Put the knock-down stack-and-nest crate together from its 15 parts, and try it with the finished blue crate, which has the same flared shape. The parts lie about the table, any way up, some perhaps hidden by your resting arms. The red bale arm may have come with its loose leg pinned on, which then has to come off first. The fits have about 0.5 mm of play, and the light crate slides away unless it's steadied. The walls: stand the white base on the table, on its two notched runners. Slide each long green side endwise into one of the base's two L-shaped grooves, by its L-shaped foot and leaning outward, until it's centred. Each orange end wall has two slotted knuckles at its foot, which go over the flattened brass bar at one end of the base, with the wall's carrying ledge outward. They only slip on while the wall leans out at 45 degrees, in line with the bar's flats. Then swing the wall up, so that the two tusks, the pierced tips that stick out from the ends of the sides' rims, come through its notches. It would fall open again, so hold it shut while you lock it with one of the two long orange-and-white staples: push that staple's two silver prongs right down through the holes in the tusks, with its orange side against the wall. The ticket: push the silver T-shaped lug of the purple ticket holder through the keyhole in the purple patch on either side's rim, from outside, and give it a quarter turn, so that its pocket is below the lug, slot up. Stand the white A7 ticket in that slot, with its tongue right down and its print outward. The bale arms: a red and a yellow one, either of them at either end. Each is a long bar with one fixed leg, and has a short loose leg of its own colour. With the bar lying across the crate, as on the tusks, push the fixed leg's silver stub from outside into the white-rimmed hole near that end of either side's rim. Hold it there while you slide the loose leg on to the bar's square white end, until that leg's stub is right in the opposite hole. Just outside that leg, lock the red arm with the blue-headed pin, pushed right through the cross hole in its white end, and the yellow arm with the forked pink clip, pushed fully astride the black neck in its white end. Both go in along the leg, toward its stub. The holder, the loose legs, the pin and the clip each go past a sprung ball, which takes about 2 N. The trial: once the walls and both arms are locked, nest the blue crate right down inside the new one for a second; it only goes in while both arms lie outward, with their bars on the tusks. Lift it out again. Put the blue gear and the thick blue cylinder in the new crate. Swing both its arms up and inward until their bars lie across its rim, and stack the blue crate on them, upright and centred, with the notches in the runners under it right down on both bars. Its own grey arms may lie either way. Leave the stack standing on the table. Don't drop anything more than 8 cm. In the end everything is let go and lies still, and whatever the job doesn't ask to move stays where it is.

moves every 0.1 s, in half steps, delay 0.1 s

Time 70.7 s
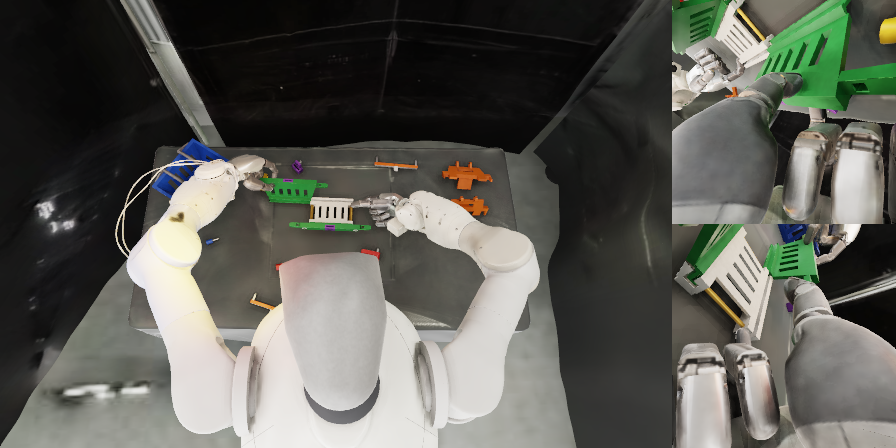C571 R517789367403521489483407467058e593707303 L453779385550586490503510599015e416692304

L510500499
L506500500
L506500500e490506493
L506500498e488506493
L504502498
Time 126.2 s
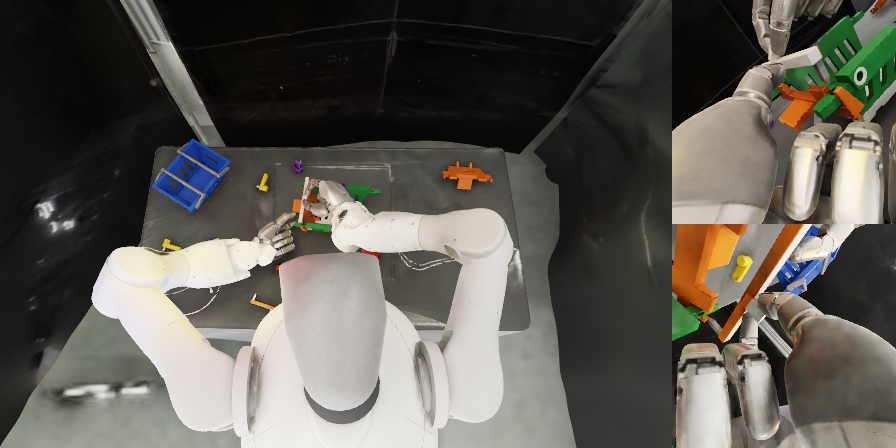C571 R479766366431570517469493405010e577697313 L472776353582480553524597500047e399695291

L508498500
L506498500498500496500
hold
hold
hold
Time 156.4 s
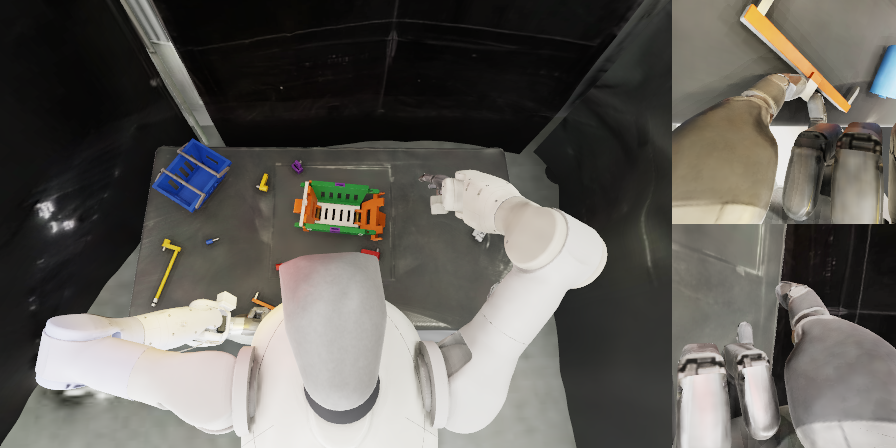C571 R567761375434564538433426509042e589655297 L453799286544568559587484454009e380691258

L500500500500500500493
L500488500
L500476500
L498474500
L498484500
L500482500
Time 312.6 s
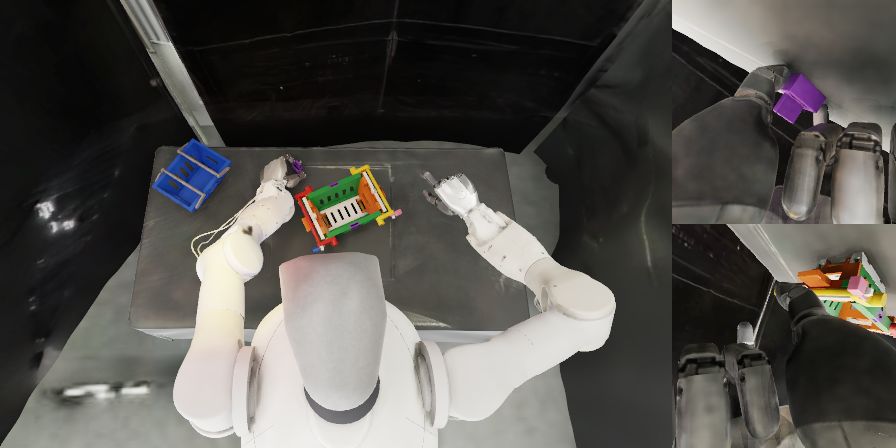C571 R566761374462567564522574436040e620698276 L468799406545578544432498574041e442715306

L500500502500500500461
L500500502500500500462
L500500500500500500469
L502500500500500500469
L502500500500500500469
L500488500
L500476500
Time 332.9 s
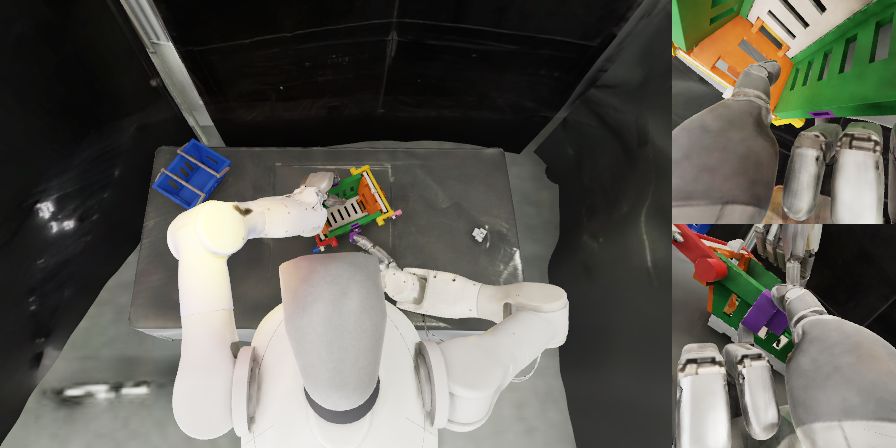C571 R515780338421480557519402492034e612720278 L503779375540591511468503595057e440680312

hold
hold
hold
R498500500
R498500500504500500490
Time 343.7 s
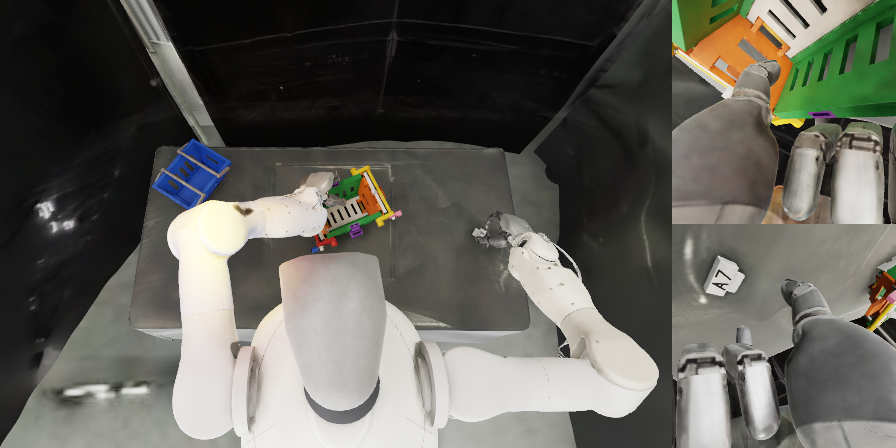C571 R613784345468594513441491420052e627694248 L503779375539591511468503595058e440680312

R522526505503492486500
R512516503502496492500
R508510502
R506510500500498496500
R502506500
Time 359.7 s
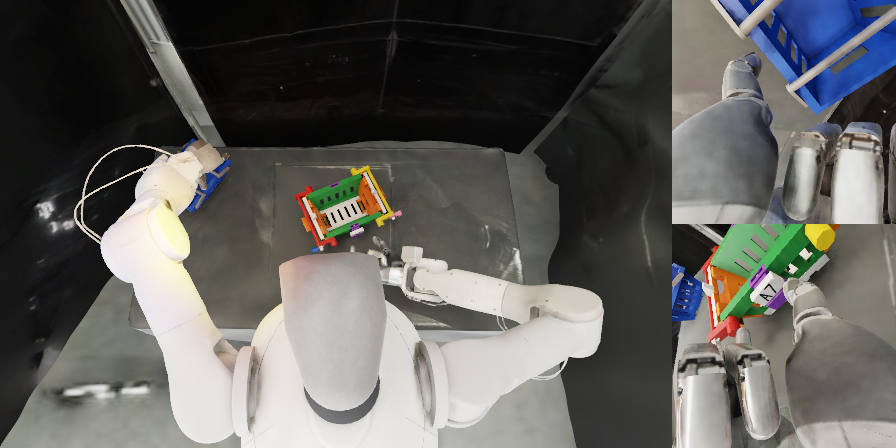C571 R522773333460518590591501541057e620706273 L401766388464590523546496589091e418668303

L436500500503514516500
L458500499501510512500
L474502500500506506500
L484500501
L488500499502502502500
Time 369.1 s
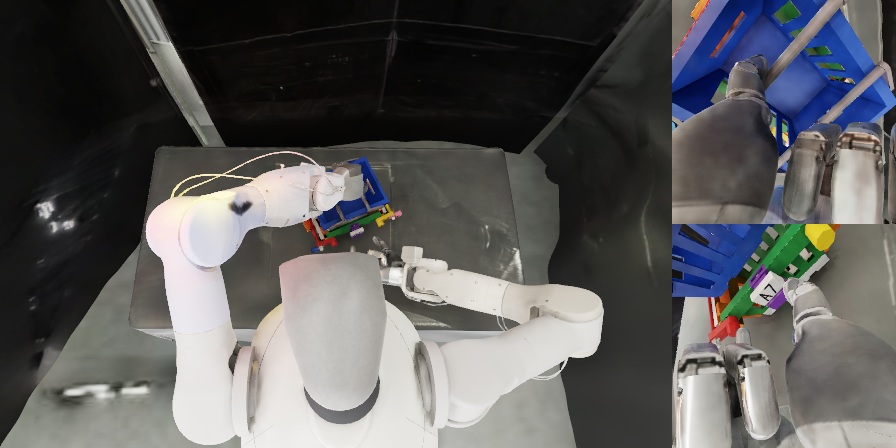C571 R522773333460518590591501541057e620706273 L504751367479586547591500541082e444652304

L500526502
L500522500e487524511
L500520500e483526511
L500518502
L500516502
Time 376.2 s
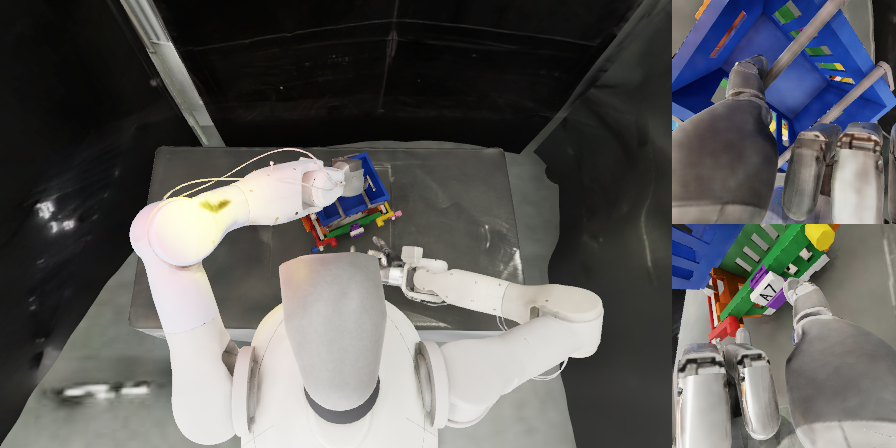C571 R522773333460518590591501541057e620706273 L504743367480586547591500541082e434654303

hold
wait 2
L484498499500494500490
L468498498500488500490
L442494499500478498490
L420492497500470498490
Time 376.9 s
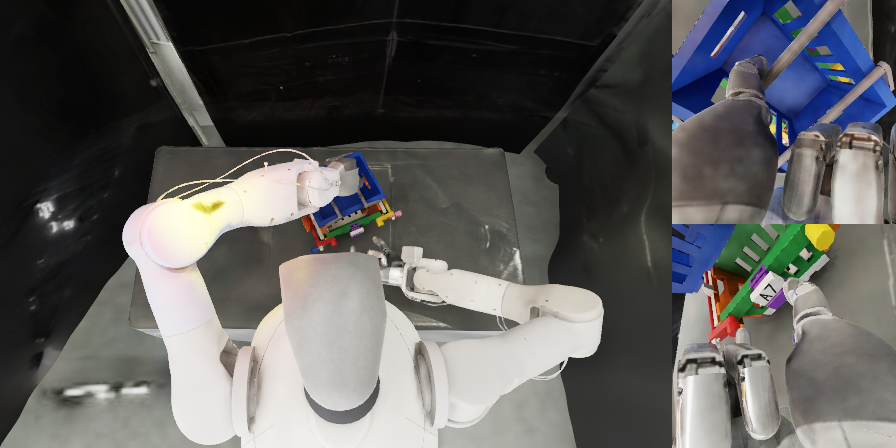C571 R522773333460518590591501541057e620706273 L497743366476586544587500549081e429653301

L400490496500464500490
L388488493500458500490
L384490495502456500490
L384492495502458500490
L390506493500460500490
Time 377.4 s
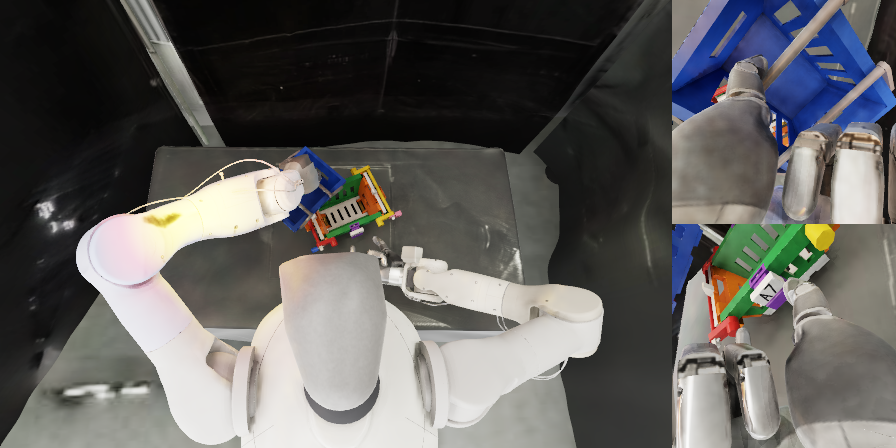C571 R522773333460518590591501541057e620706273 L470741365462586533565500576081e416651294

L394520496500460498490
L398540494500462498490
L400556494500464500490
L402564492500464500490
L402564494500464500490
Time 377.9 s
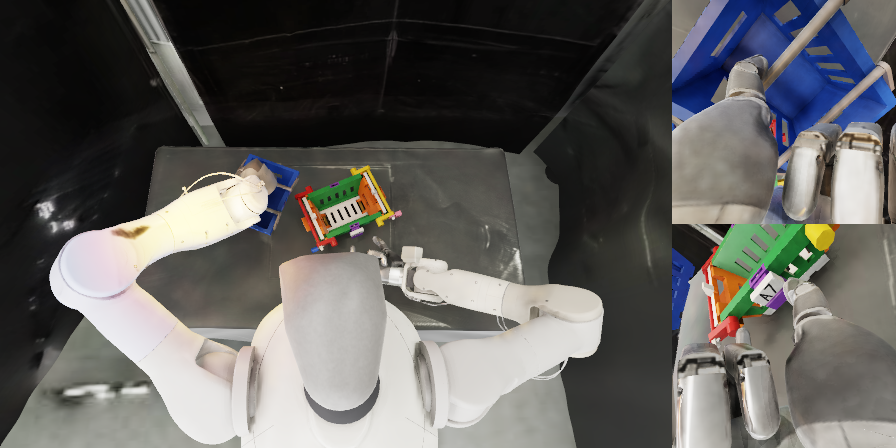C571 R522773333460518590591501541057e620706273 L439752363452586516530499595081e404658288

L404566494498464500490
L404566492500464500490
L418560493500470500490
L434556494500476500490
L462546498500486500490
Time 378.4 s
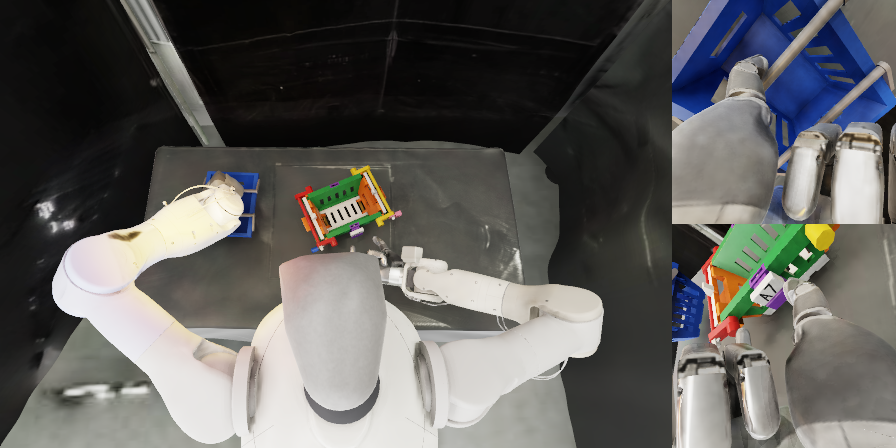C571 R522773333460518590591501541057e620706273 L418767362450586502502499600081e399666288

L482538497498494500490
L494524500
L498514500
L500506502
hold
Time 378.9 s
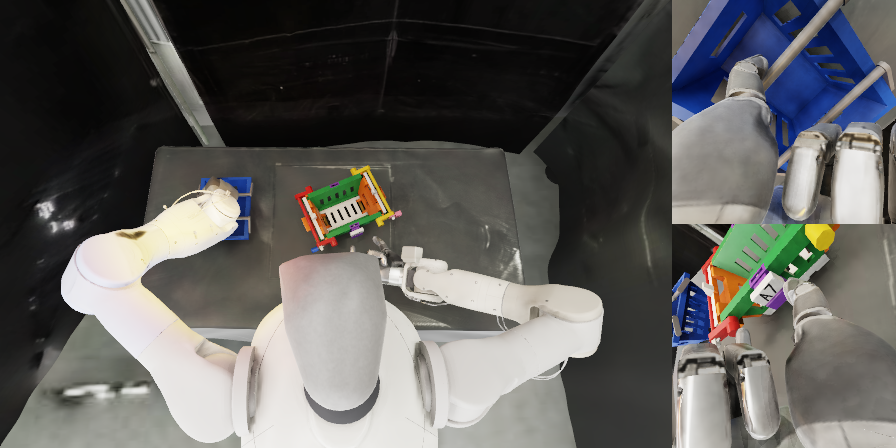C571 R522773333460518590591501541057e620706273 L414775361450586499498500600081e400671290

hold
hold
L500500500502500500514
L500500500502500500512
L500500500500500500509
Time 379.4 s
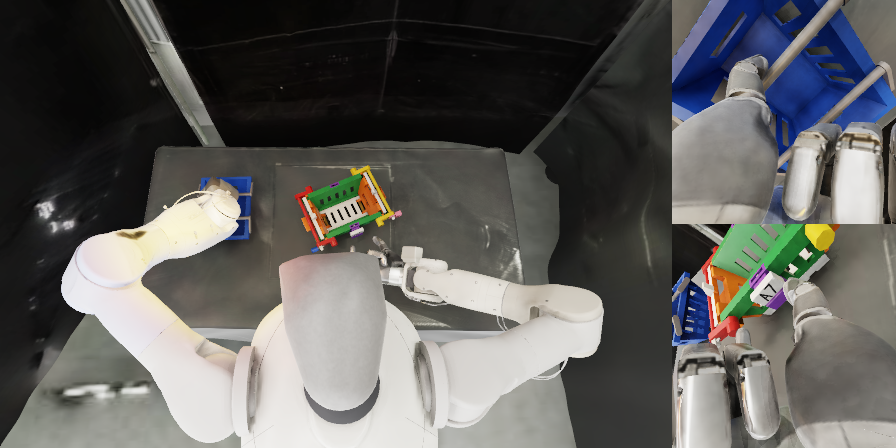C571 R522773333460518590591501541057e620706273 L414775361450586499498499600084e400671290

hold
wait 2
L500500500500500500505
L500500500500500500505
hold
hold
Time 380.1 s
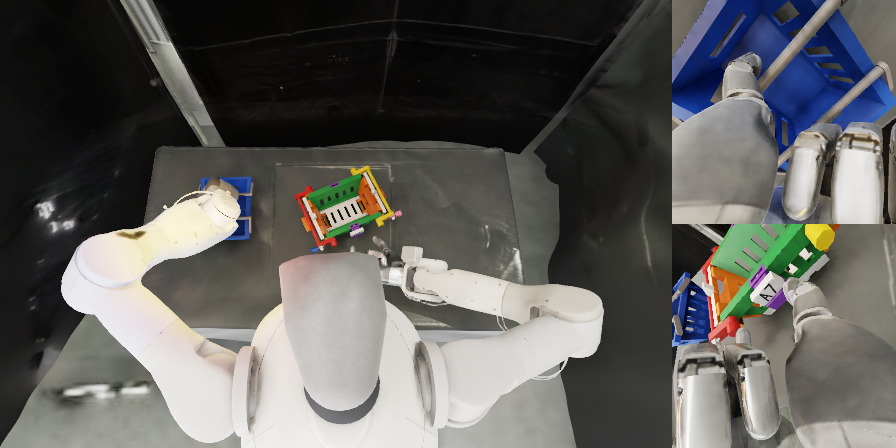C571 R522773333460518590591501541057e620706273 L414775361450586499498499600091e400670290

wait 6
R512498505502506500500 L506484502
R522494507504512500500 L512470505
R541490511508524502494 L522460503
R557486515512534505494 L528458500498504500500
R575482521514542505494 L539468486496514498489
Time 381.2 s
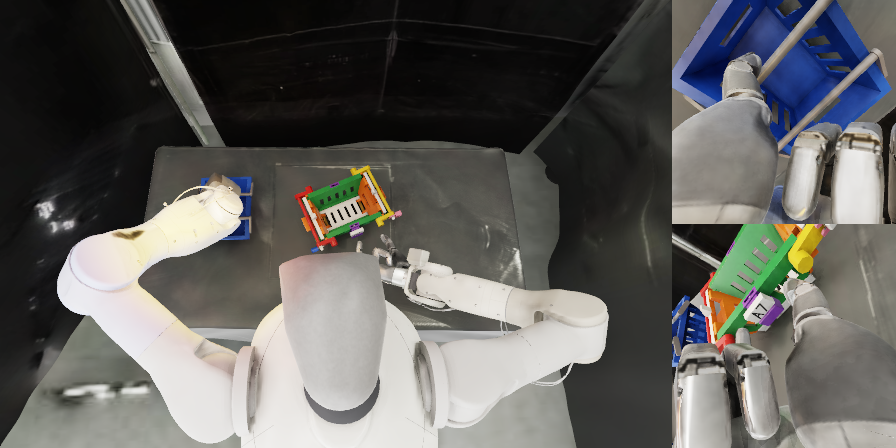C571 R529771336473512595596501527055e621706270 L417768362450586499498500600091e399668289

R589480523516550507500 L552480473494522494489
R593478526518554507500 L569490456492532492484
R593478526518554507500 L586494441491542489489
R583480523518548505500 L592496435489546487485
R575482521516544505500 L594496434487546487489
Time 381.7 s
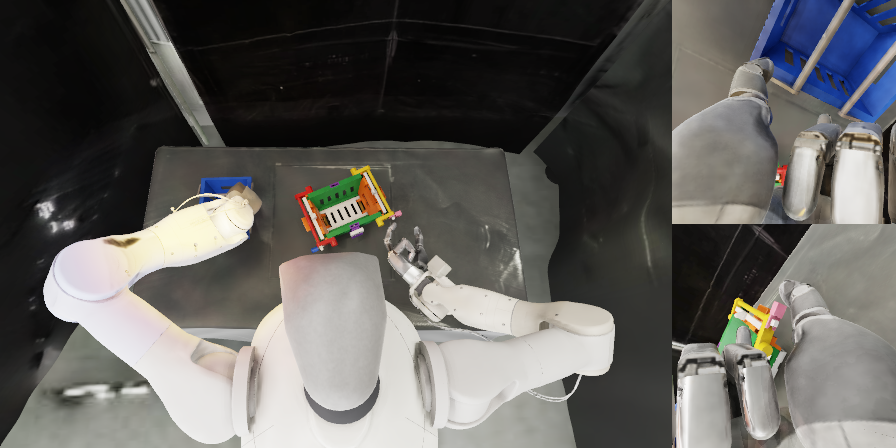C571 R556765344525494597597507476050e623706264 L439764348459591507533507594063e399662286

R557486515512534505500e499518490 L594498434487546489485
R541490511508524502500e499518486 L594498434489548489489
R528498504504516502500 L594502434489548487500
R516498505502510502500 L592508435489546487500
R512498505502506500500 L592522435487546489500
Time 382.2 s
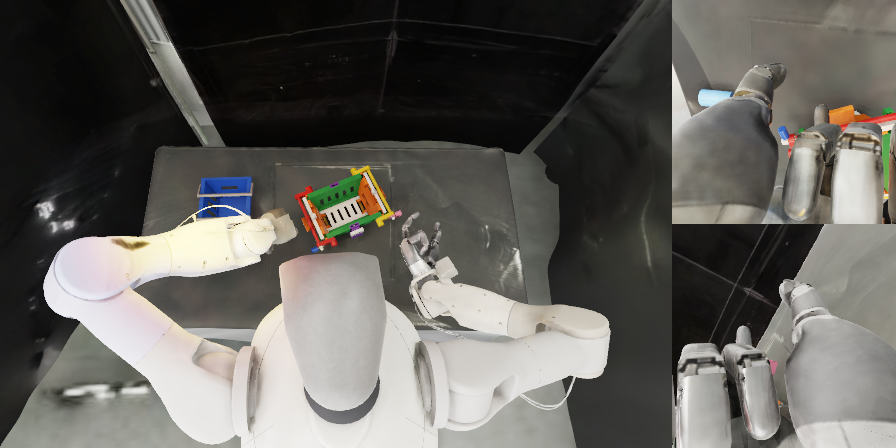C571 R566762346545488589589512456050e622709263 L462765331473595512568511572047e402660287

R510498503502504500500 L590534435487546489500
R504500500e501512486 L590540433489544489500
Re501514484 L590544435489544489500
R500506496 L588546435487546489500
L588544433487546489500
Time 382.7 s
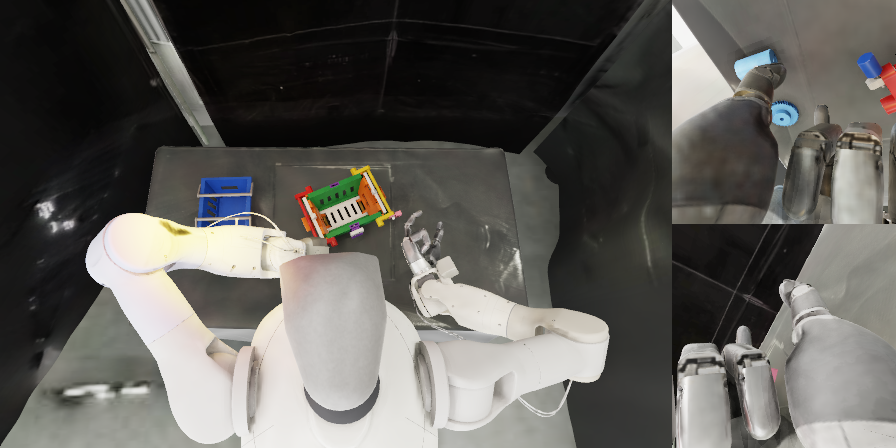C571 R567762347547488587588513454050e622711262 L489776312489599508595508531047e416667301

L586542437489542489500
L582540441491540489500
L565532450492534492500
Re501510486 L550526461492526496500
Re499512484 L534516476494516498500
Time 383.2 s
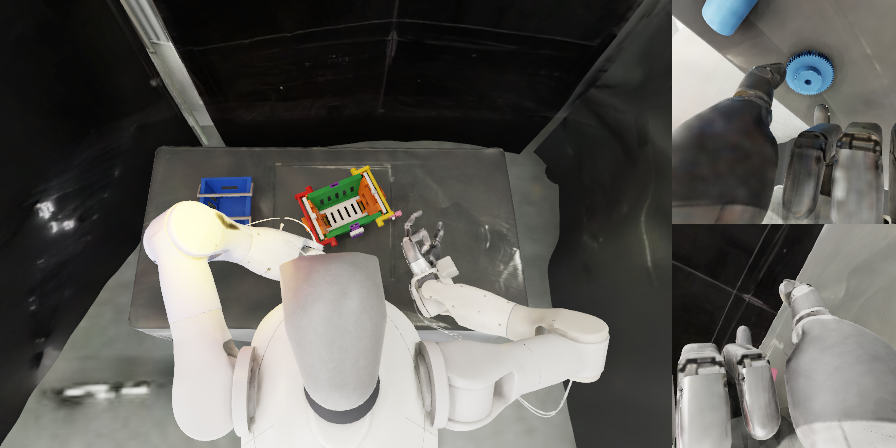C571 R567761347547487587588513454050e622711261 L509785298499600501600501497047e431677310

R502504498 L519510485498510498500
L513506491498506498500
L508504492498504498500
L504502496
hold
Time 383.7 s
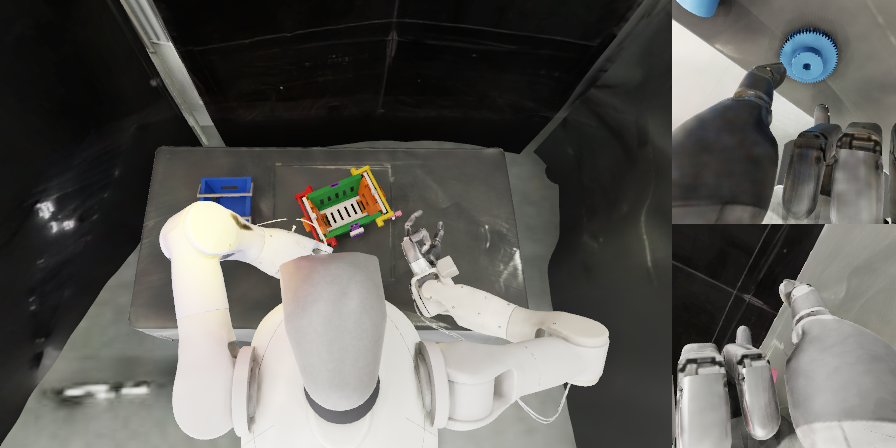C571 R568762347547488587588513454050e622712260 L512787296501600500600499492047e436680311

hold
hold
hold
L500508502500506500500
L500514504500510500500
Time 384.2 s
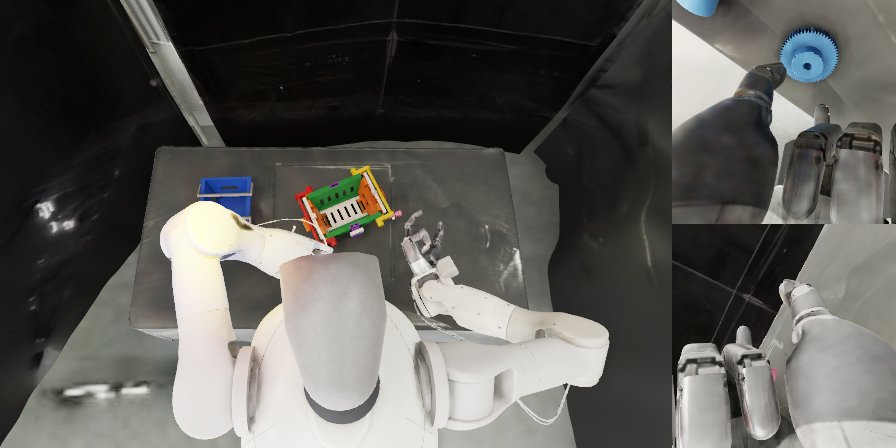C571 R568762347547488587588513454050e622712259 L512787296501600500600499491047e436681311

L498514502500510500500
L498514502500508500500
L500514502498508500500
L500508502
L498508502500502500500
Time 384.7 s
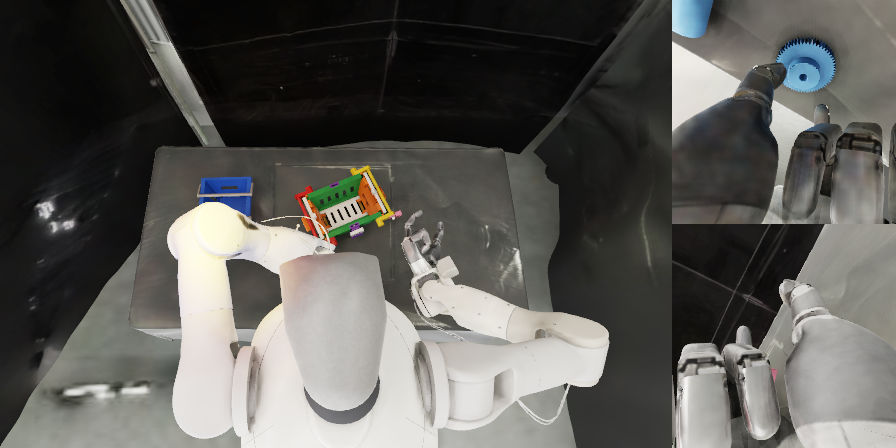C571 R568762347547488587588513454050e622712259 L512790297501600499598499483047e438683312

L498510500500504500500e492514500
L500508500e492516500
L500508502
L498508502500502500500
L498508500
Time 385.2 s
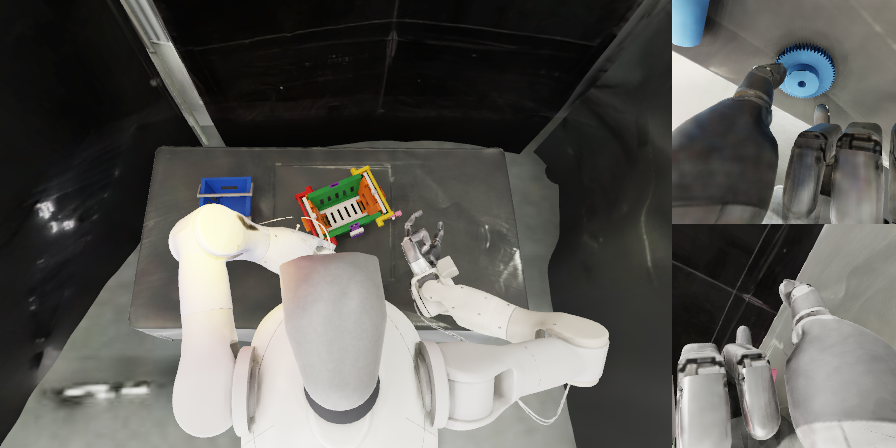C571 R568762347547488587588513454050e622712259 L512793297501600499598498480047e438686312

L500508500500504500500
hold
L500504500
L498506500
L498508498e492512498
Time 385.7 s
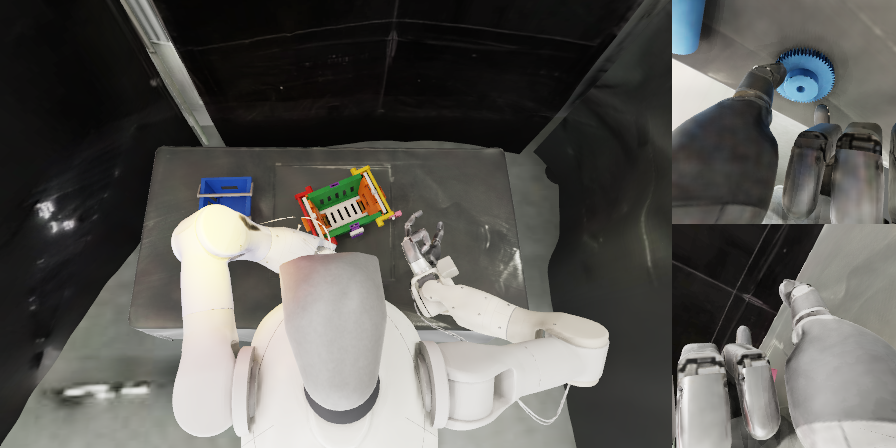C571 R568762347547488587588513454050e622712259 L512794297501600499598498478047e439687312

L500508500e492514498
L500508500
L500506500
hold
hold
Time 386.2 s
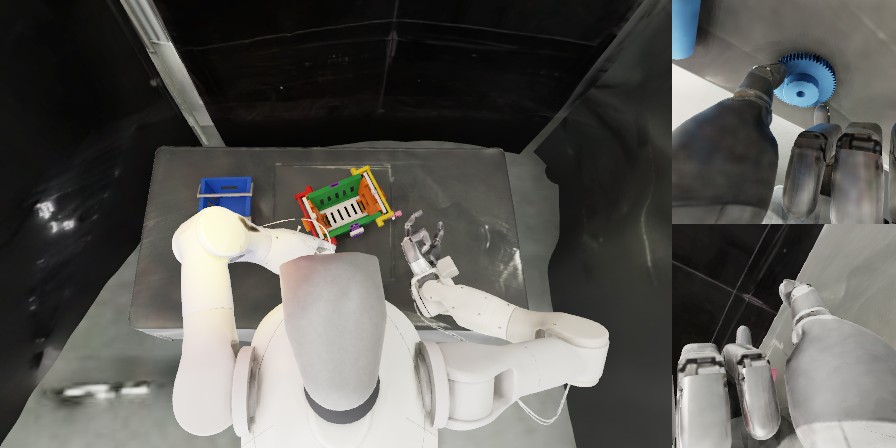C571 R568762347547488587588513454050e622712259 L512796297501600499598498478047e438689312

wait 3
L498502500500500500489
L498502498500500500489
L500500498500500500495
L500500498
L500500498500500500465
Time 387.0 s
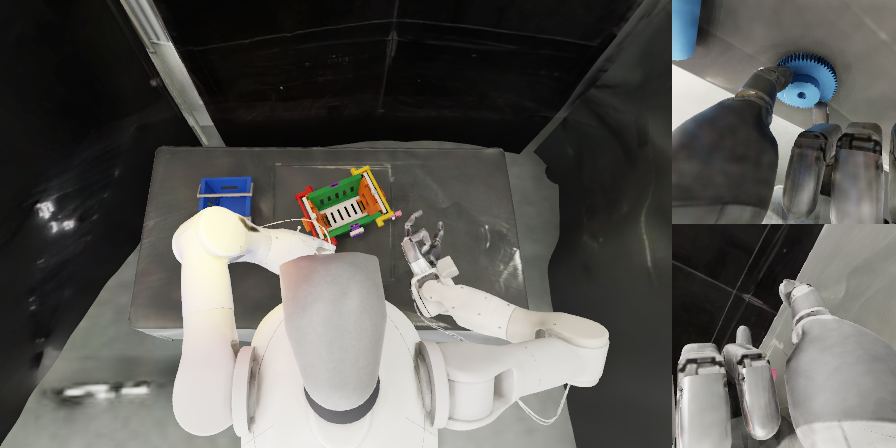C571 R568762347547488587588513454050e622712259 L512796297501600499598498478036e438689312

L500500500500500500466
L500500500500500500472
L500500500500500500472
L500500500500500500472
L500488500
L500476500
L500472500
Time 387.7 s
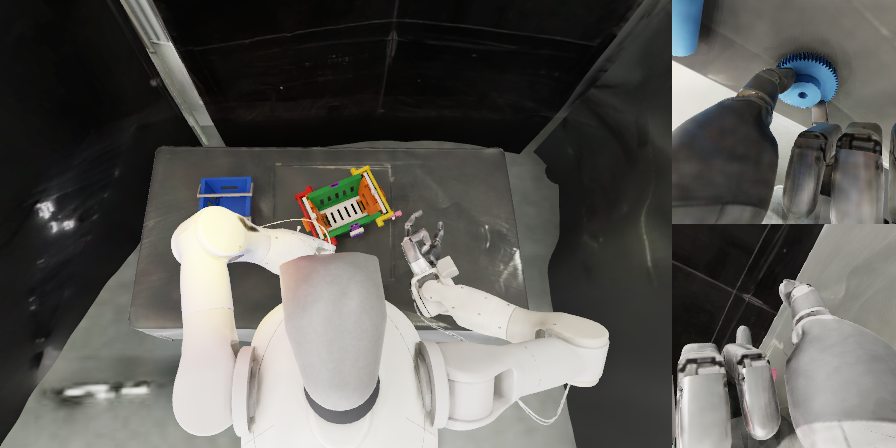C571 R568762347547488587588513454050e622712259 L512794297501600499598498478031e438688311

L498482500
L498482502
L500476500
L500472500
L500482500
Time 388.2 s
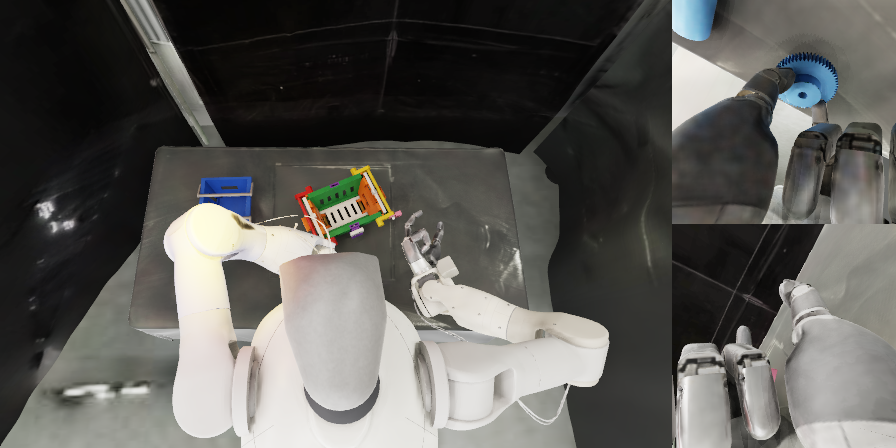C571 R568762347547488587588513454050e622712259 L512787296501600499598498478031e436684311

L500494502
hold
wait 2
L499492512500492500490
L501484524500486500490
L501470546500476500490
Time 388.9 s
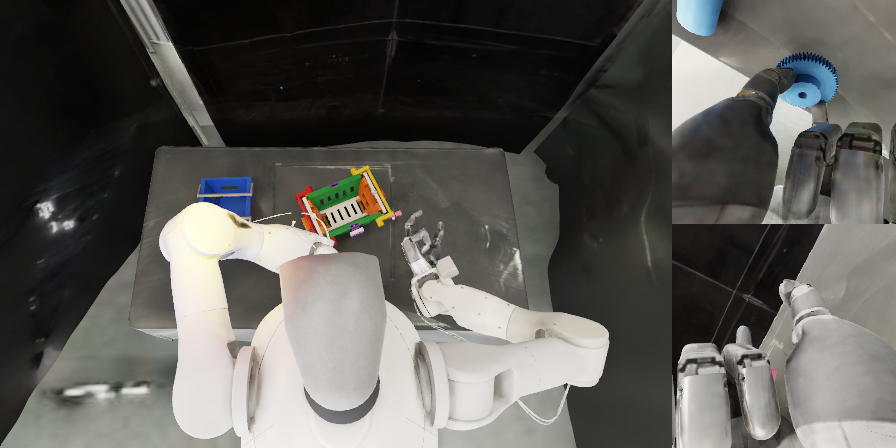C571 R568762347547488587588513454050e622712259 L512786298501600499598499482031e434682311

L500458562502466500490
L499446582502456500490
L500438596500448498490
L500438604502444498490
L498440604502444500490
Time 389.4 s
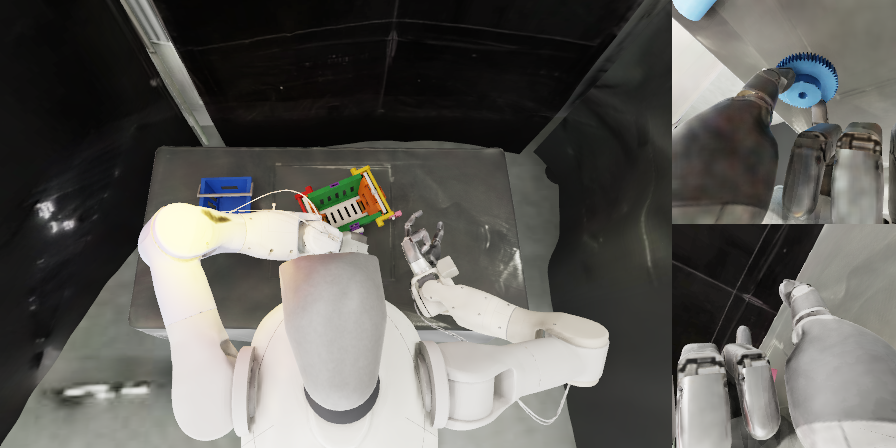C571 R568762347547488587588513454050e622712259 L512770322502600500596498527031e426676308

L500460604502444500490
L500480604502444500490
L500498606500442500490
L501508612500438500490
L500512596500446500490
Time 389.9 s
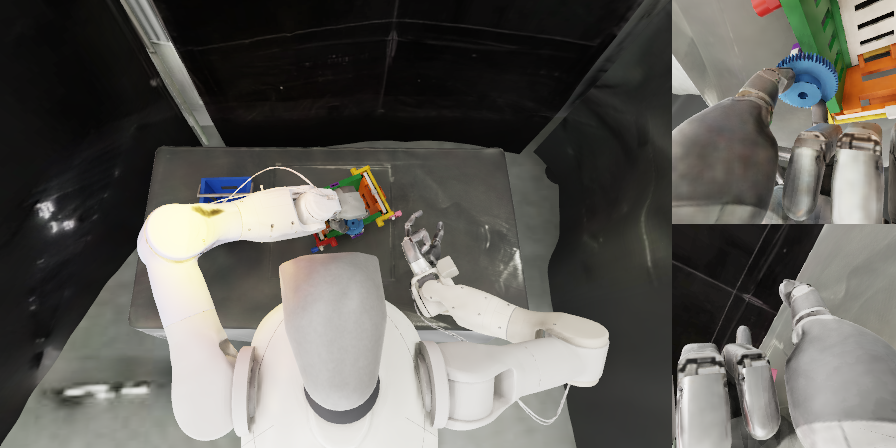C571 R568762347547488587588513454050e622712259 L512765349501600502570498571031e426677308

L501512580502456500490
L501520556500470500490
L502526534500480500490
L501536516500488500490
L502546504
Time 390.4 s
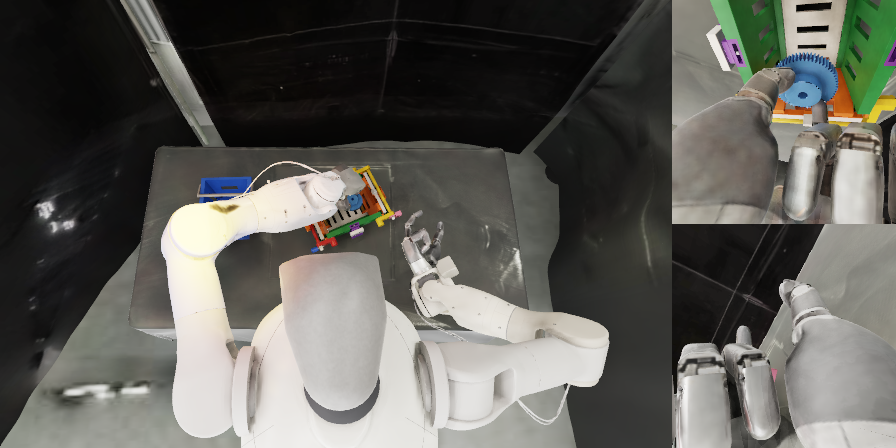C571 R568762347547488587588513454050e622712259 L512770366501600503544497590031e433684311

L500550502
L500550500
L500550498
L502550498
L502542498
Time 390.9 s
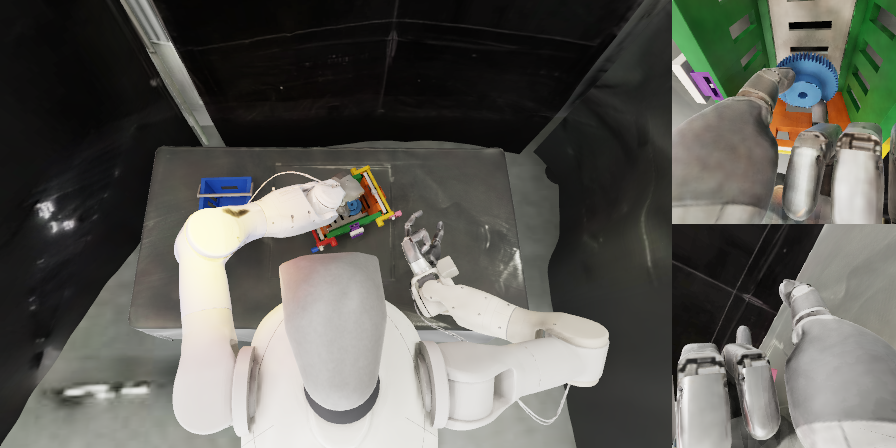C571 R568762347547488587588513454050e622712259 L512785367501600503543497590031e437692311

L500536498
L500524500
L502514498
L502506500
hold
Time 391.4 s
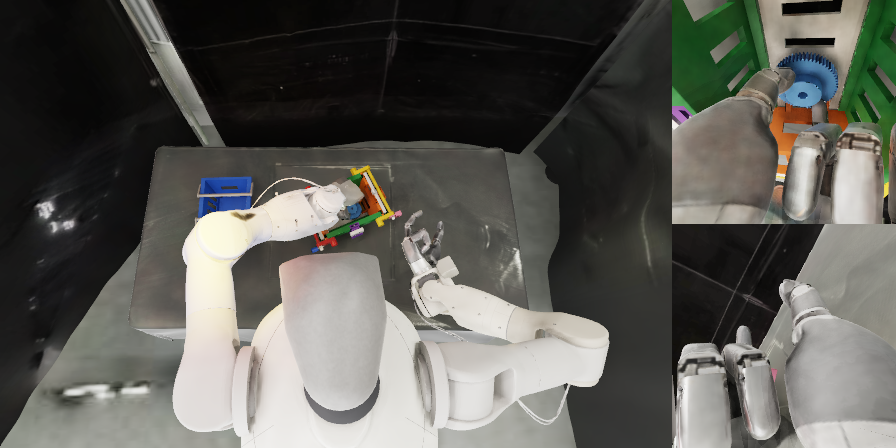C571 R568762347547488587588513454050e622712259 L512790366501600503543497590031e439697311

hold
hold
L500500500500500500514
L500500500500500500508
L500500500500500500506
hold
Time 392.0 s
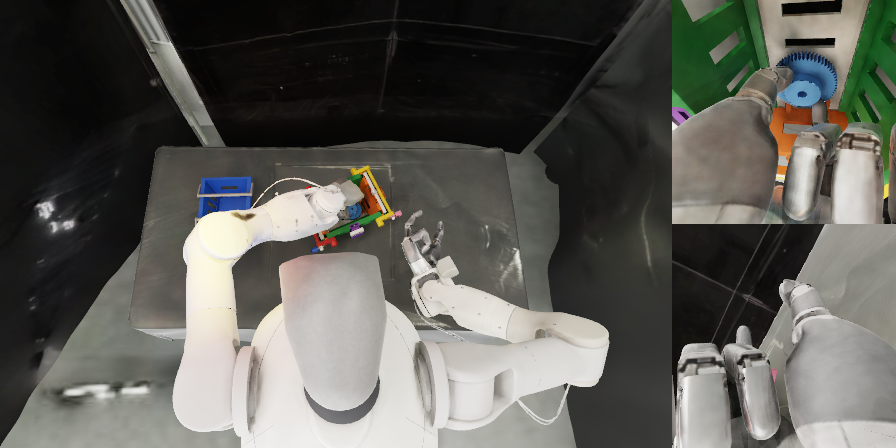C571 R568762347547488587588513454050e622712259 L512790366501600503543497590034e439697311

hold
hold
L500500500500500500509
L500500500500500500509
L500500500500500500505
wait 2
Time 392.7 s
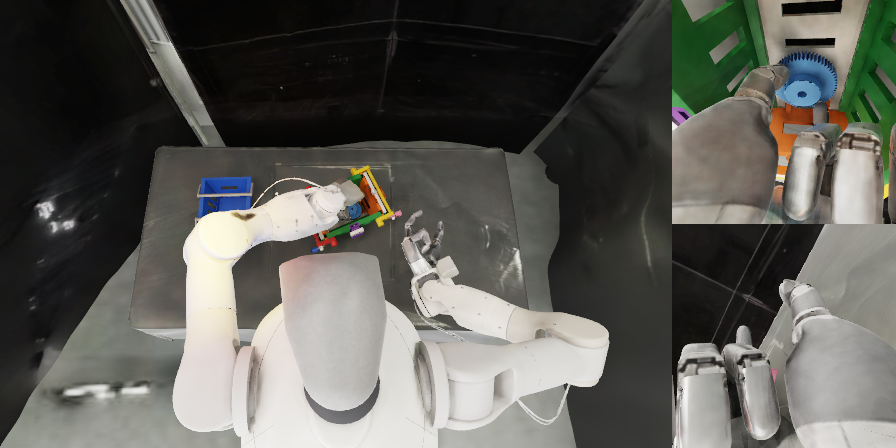C571 R568762347547488587588513454050e622712259 L512790366501600503543497590042e439696311

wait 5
L500484500
L500468500
L498454502
L498448502
L498444504
L498444502
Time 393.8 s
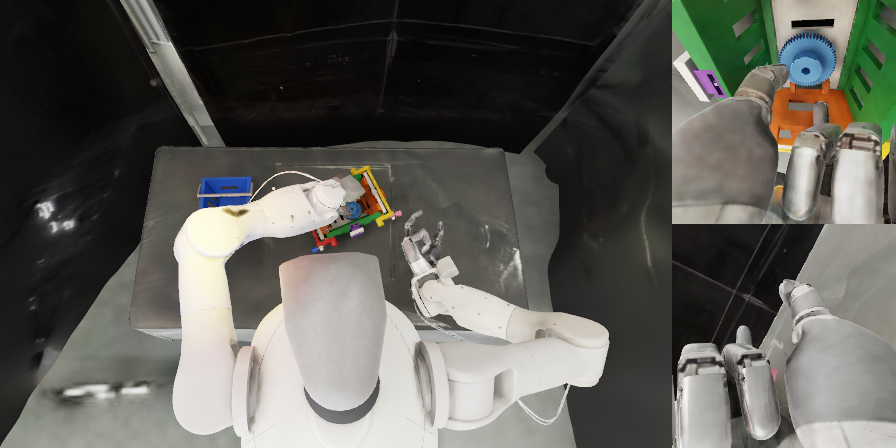C571 R568762347547488587588513454050e622712259 L512779366501600503544497590042e435689311

L498446498
L496450496500502502500
L491462479500510504500
L486472461498518504500
L474482438496528506500
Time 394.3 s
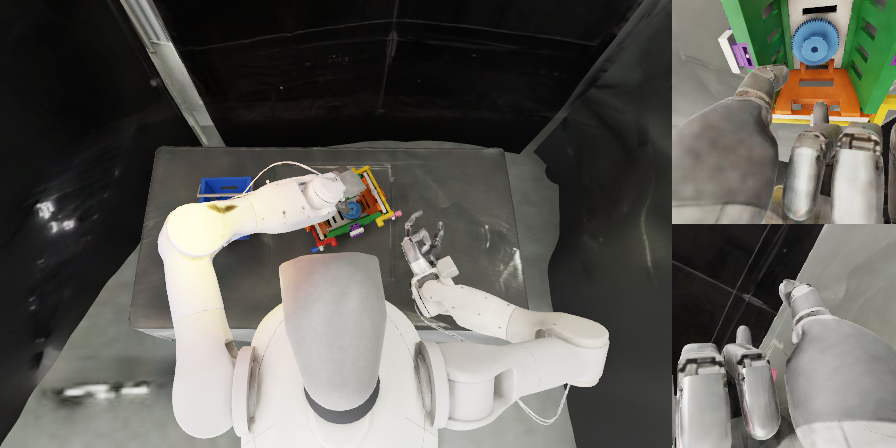C571 R568762347547488587588513454050e622712259 L511767361499600502550499586042e429680309

L467486420496534508500
L464490406495540510500
L460490395493546510500
L460498399493544510500
L464506406495542510500
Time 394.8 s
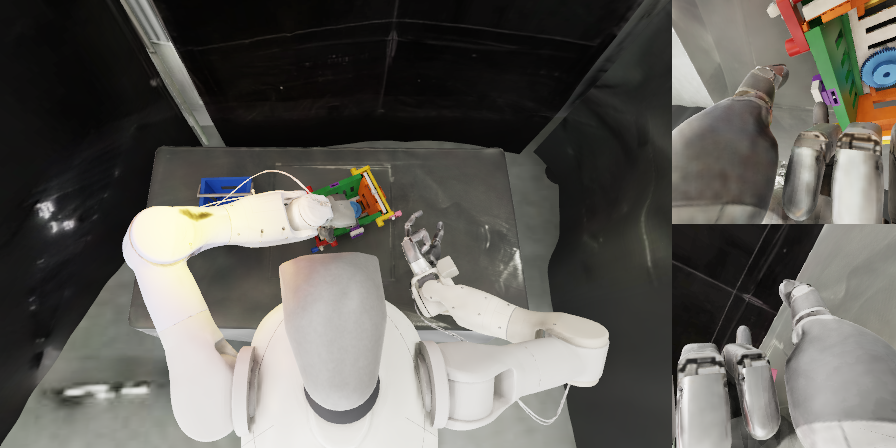C571 R568762347547488587588513454050e622712259 L501765334490599498580509559042e420672305

L466528406495540510500
L467546410495538510500
L467558408493540510500
L467562408494540508500
L469558414494536508500
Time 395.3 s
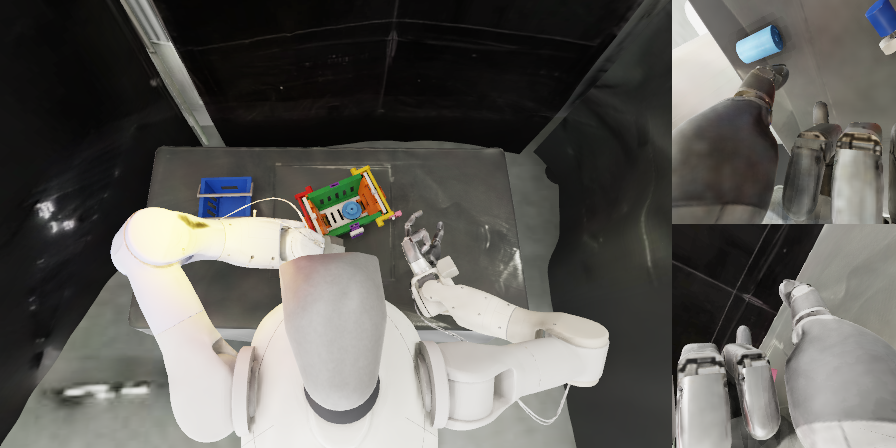C571 R568762347547488587588513454050e622712259 L491778309480598500595519524042e419671304

L473554420496532508500
L480542439496526506500
L485530455496520504500
L490518471498512504500
L495512482500506502500
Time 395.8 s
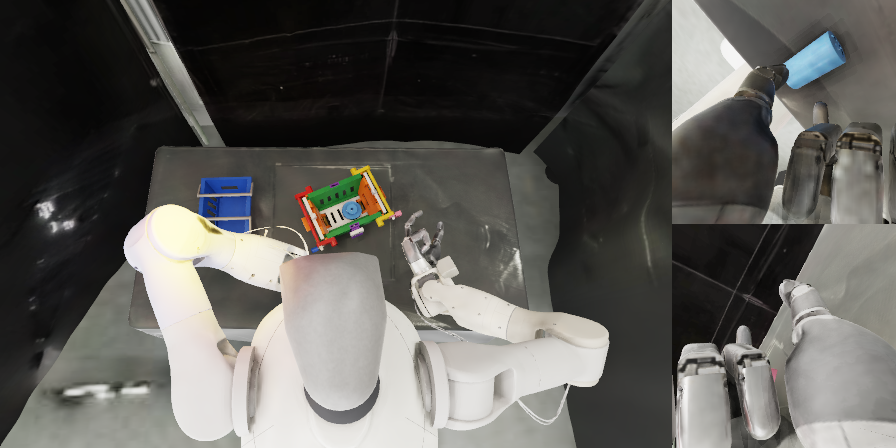C571 R568762347547488587588513454050e622712259 L486788294475597501597525502042e423675307

L497508488500506500500
L497506490
L498502494
hold
hold
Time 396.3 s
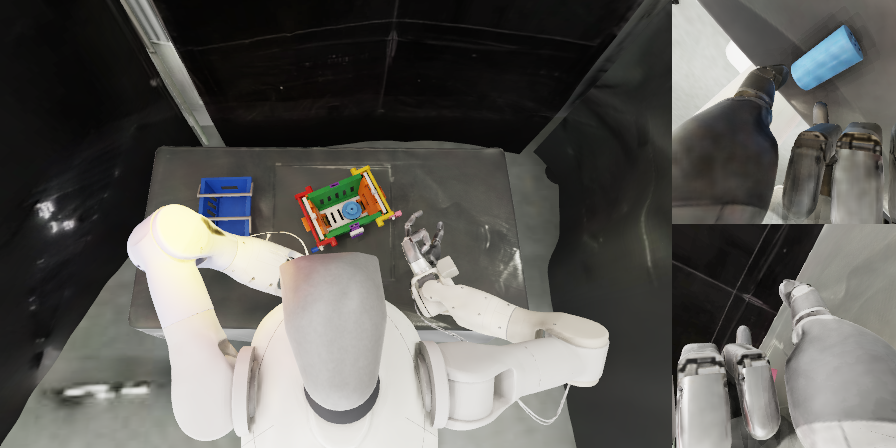C571 R568762347547488587588513454050e622712259 L485789292475597501597525499042e424676307

hold
L498506502
L498510504
L498510504
L498510502
L498508502
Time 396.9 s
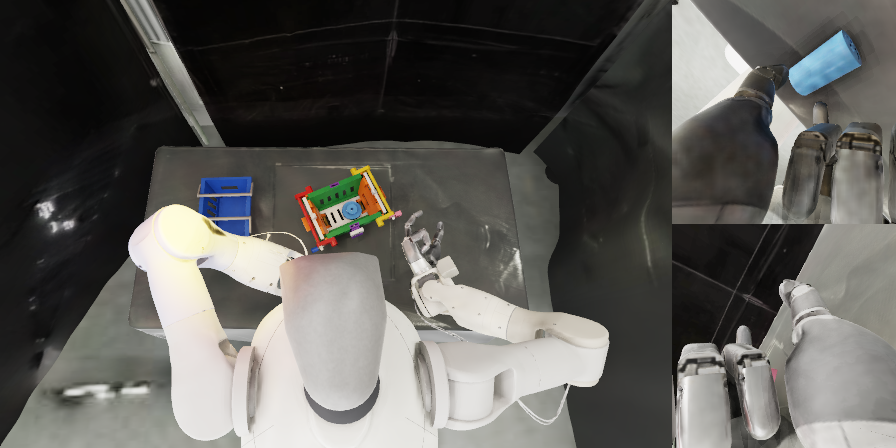C571 R568762347547488587588513454050e622712259 L485791292475597501597525499042e424677307

L498506502
L498508502
L498508502
L498504502
L498504502
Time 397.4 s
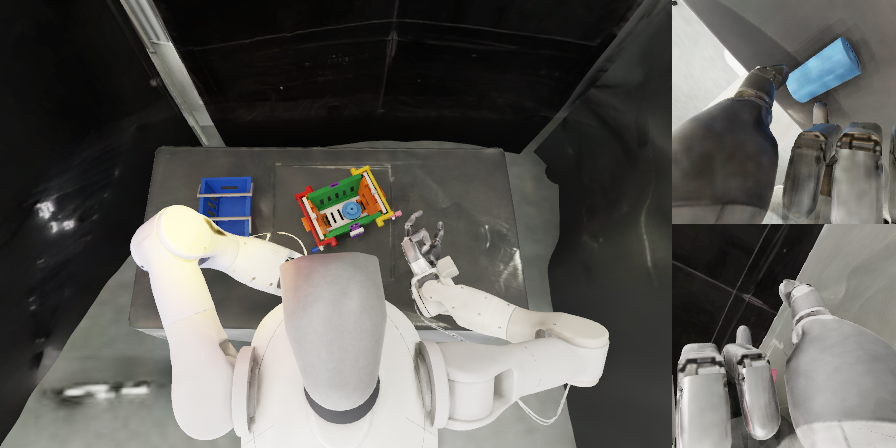C571 R568762347547488587588513454050e622712259 L484793293475597501597525499042e424679308

L498506500
L500508500
L500508500
L498508500
L498508500
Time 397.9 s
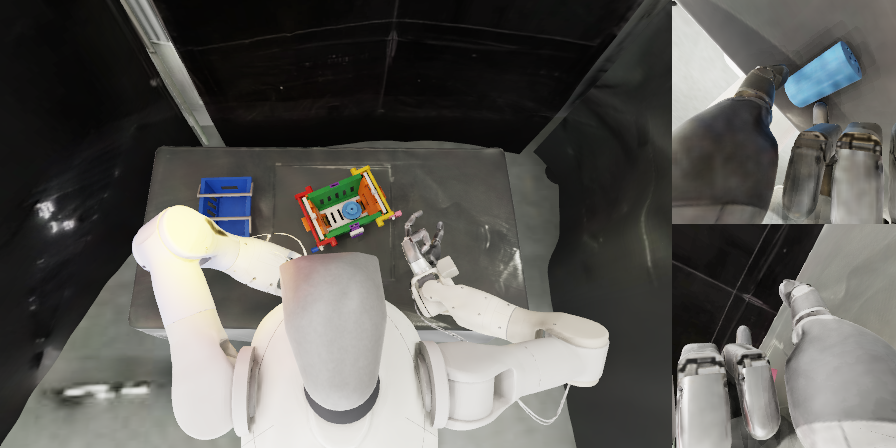C571 R568762347547488587588513454050e622712259 L484795293475597501597525499042e424680308

L498506500
hold
hold
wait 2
L500502500502500502492
L500504498502500502492
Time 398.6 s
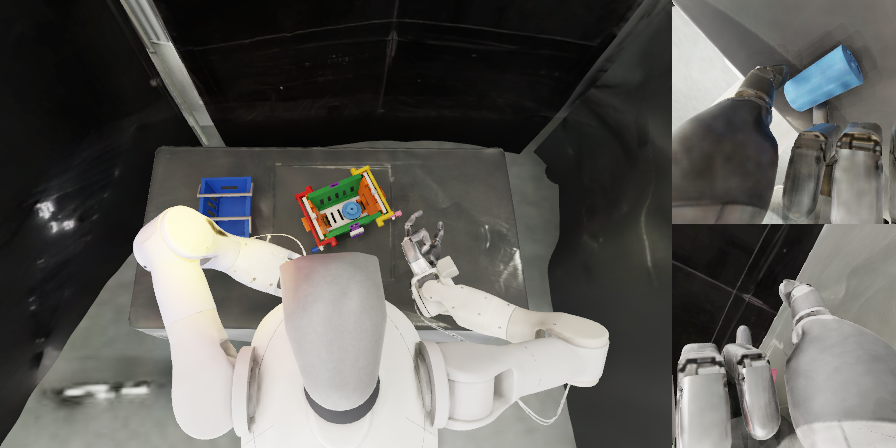C571 R568762347547488587588513454050e622712259 L484796293475597502597525499041e424681308

L500506498500500500495
L500506498
L500502498500500500466
L500500500500500500467
L500500500500500500473
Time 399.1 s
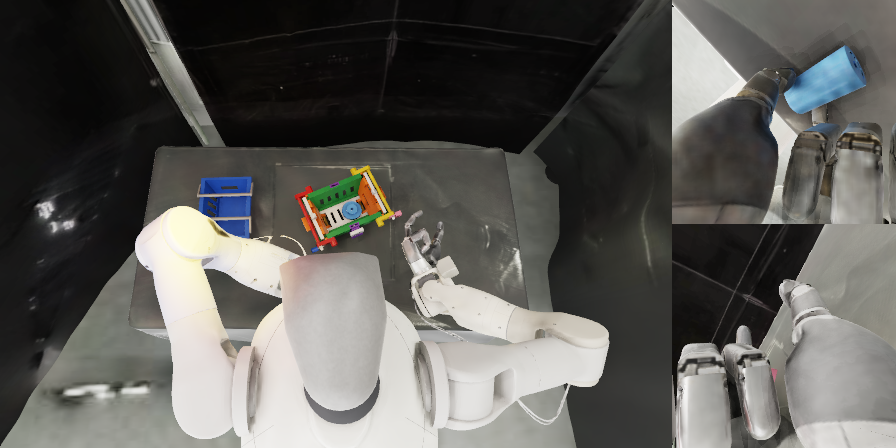C571 R568762347547488587588513454050e622712259 L484797292475597502597525499030e425681308

L500500500500500500473
L500500500500500502473
L500488500
L500476500
L500472500
L500482500
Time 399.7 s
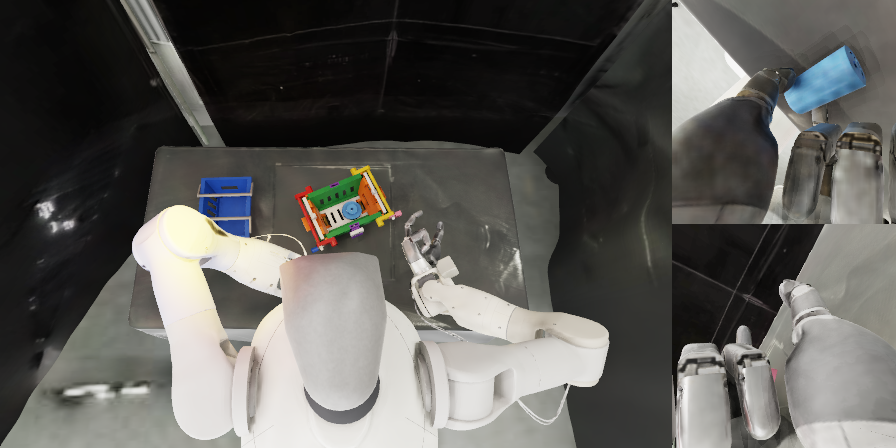C571 R568762347547488587588513454050e622712259 L484793292474597502597526499030e424678307

L500482502
L500476500
L500474500
L500482500
L500494500
